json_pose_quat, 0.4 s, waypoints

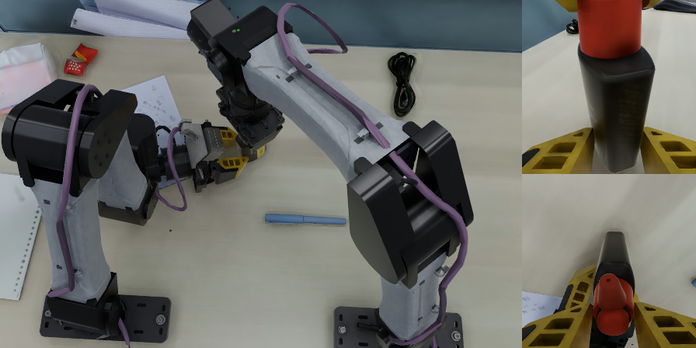R 297 17 114, 2 2 -100, -78 -63 -2, 28. L 287 37 31, 30 -94 -18, -95 -31 1, 30. Camera 14 -15 796, 29 2 -96, 5 -100 0
{"right": {"position": [0.297, 0.017, 0.114], "rotation": [0.012, -0.902, 0.432, -0.003], "gripper": 0.028}, "left": {"position": [0.287, 0.037, 0.031], "rotation": [0.380, 0.624, -0.449, 0.514], "gripper": 0.030}}

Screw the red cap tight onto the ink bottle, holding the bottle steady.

{"right": {"position": [0.296, 0.015, 0.114], "rotation": [0.007, -0.853, 0.522, -0.005], "gripper": 0.000}, "left": {"position": [0.286, 0.037, 0.031], "rotation": [0.383, 0.624, -0.449, 0.512], "gripper": 0.023}}
